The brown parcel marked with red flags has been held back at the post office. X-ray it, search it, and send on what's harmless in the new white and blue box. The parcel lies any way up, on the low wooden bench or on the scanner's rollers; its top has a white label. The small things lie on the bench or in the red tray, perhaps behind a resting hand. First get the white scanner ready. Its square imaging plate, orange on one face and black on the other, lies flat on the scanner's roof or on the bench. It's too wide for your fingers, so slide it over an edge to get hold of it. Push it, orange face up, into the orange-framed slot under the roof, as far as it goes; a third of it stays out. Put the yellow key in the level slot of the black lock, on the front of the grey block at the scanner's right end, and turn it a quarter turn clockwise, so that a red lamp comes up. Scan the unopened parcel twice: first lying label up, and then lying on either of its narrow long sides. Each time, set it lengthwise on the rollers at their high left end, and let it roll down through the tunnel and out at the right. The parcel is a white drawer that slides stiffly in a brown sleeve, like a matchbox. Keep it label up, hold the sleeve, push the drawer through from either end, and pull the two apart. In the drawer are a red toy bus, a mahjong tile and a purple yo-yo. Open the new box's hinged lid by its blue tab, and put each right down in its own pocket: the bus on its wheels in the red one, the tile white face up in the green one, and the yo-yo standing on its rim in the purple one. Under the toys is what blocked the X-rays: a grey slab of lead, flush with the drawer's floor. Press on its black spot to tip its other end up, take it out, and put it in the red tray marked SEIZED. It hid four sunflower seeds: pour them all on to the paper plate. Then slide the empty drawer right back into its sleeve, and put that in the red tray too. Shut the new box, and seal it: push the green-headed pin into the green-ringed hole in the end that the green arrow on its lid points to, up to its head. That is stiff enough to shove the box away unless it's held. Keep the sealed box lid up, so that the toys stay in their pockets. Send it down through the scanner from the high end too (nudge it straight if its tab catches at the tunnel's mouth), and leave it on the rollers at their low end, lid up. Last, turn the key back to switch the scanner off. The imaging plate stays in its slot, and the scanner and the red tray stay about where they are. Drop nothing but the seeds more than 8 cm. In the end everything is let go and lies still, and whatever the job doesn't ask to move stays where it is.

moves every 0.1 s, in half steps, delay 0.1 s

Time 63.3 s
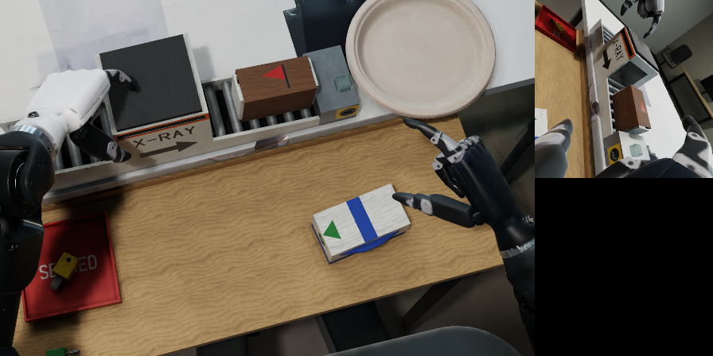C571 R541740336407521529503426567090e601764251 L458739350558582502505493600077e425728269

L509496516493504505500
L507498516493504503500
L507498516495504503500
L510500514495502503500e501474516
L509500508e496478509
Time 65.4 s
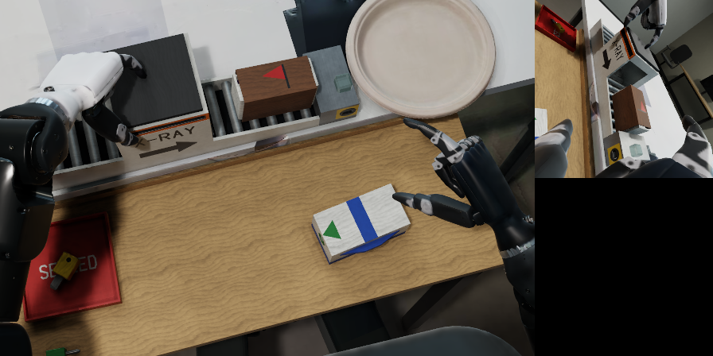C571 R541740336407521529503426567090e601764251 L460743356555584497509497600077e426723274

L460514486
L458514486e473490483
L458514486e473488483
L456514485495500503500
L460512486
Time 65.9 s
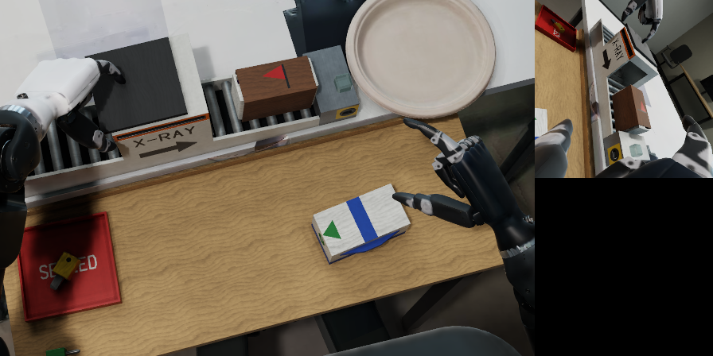C571 R541740336407521529503426567090e601764251 L452743354555583497509497600077e422721271

L474498489
L485482491498498502500
L489488496516500503500
L484498497532502504500
L481514494538500505500
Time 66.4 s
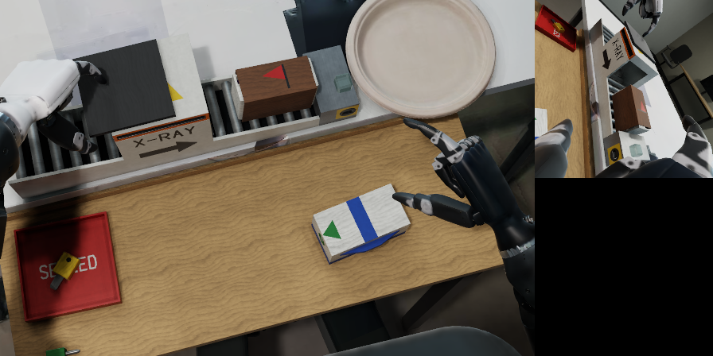C571 R541740336407521529503426567090e601764251 L448740353554584506510487599077e418722267

L479524492536500505500
L483526495536500505494
L486524497536500505494
L488522498534500503494
L490520498534502503500
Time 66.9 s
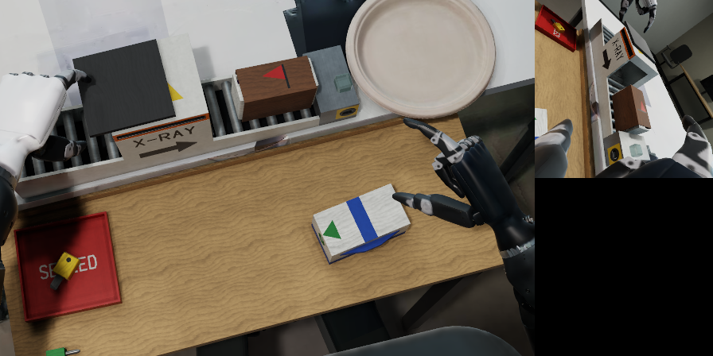C571 R541740336407521529503426567090e601764251 L443742354550580532510458590071e416732256

L494520501536502503495
L495520503536500503500
L497522506534500503494e504518478
L498520508534502503495e501510486
L498520508533502506492
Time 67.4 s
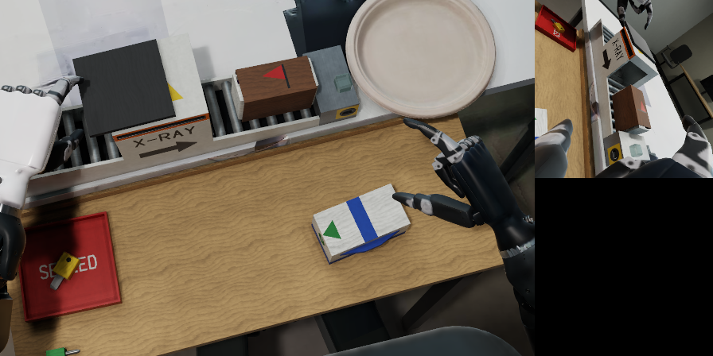C571 R541740336407521529503426567090e601764251 L442743356549565558512429569061e419739250

L496516509534500504495
L504514511534502503492
L508514512534502503494e516502523
L506510513534502503492e516494532
L505508515531502506494
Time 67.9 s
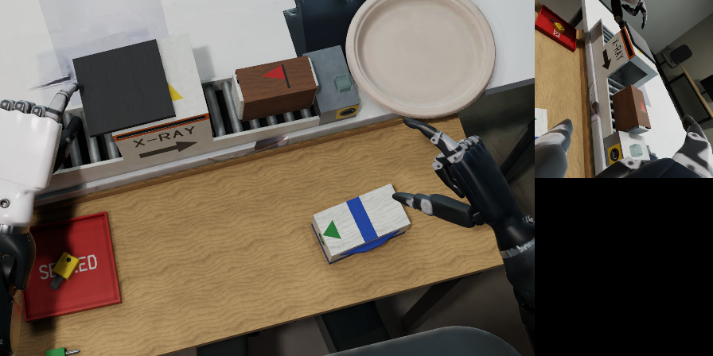C571 R541740336407521529503426567090e601764251 L440745358547542577515410540045e422741252

L508504514518500503500
L511506508
L508504502
L506502501
L504502501
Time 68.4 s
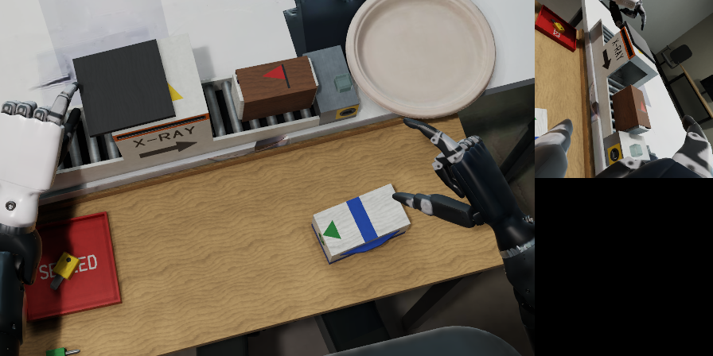C571 R541740336407521529503426567090e601764251 L440745360546537581516407533041e425741256

L504502501
hold
hold
hold
hold
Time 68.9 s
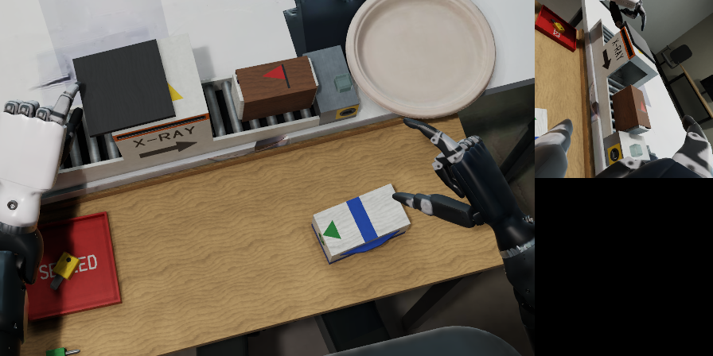C571 R541740336407521529503426567090e601764251 L441745360547537581516407533041e425741256

hold
L511496498
L523490496
L523492498
L514500501
L509508508e497490507
L508510512e497486516
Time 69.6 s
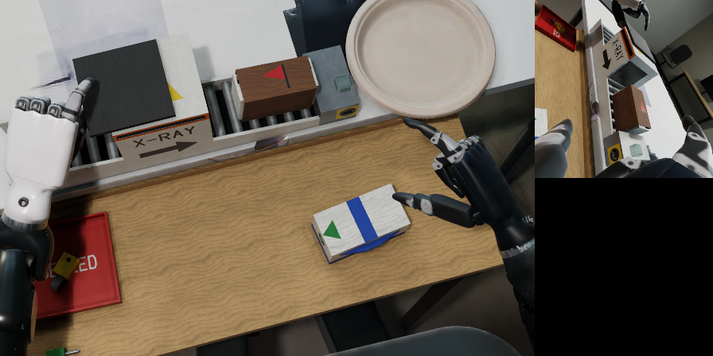C571 R541740336407521529503426567090e601764251 L445744360547536581516407532041e425742256

L507508507
L497496506
L493496503500498498463
L494498501500498498463
L496498499500498498491
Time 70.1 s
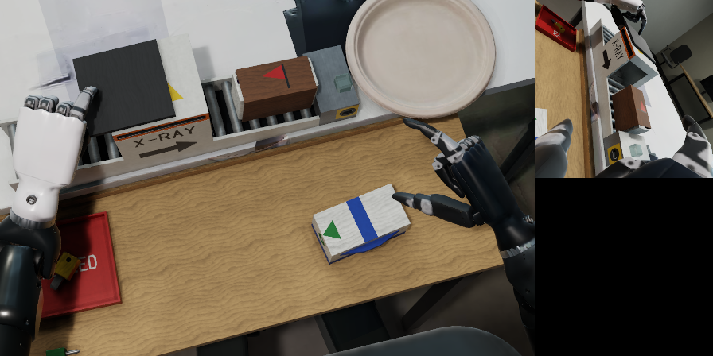C571 R541740336407521529503426567090e601764251 L447745361547537580517407533008e425741257

L494498499
hold
hold
L496486491
L495474483
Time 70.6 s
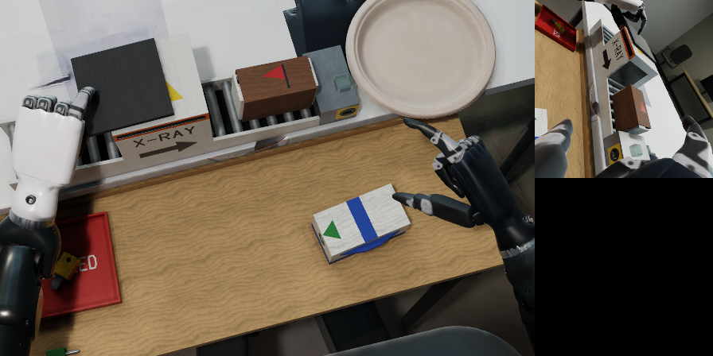C571 R541740336407521529503426567090e601764251 L446744361547536581516407533008e424740256

L492464476
L490466476
L493480484
L497492493e487490495
Le492492500
